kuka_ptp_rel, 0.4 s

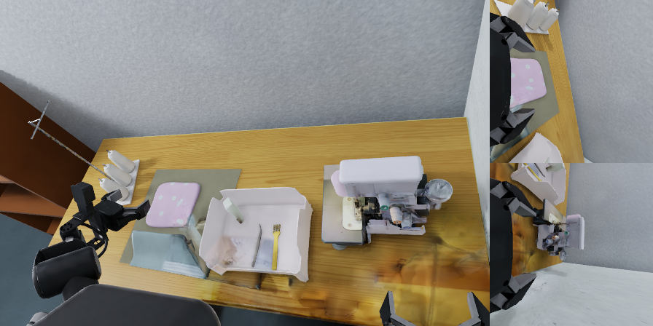R joints 67 -9 -6 -148 -7 1 3, 258 -226 178, 96 13 -25, 14 -99 1, 107. L joints 10 19 41 -120 -6 46 -56, 408 499 164, 85 -13 -51, -20 -98 -9, 107. Camera 107 -211 823, 47 45 -76, 23 -89 -39

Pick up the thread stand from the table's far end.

L: PTP_REL {A1 -12.16, A2 0.91, A3 2.19, A4 20.26, A5 3.94, A6 -15.46, A7 21.13}
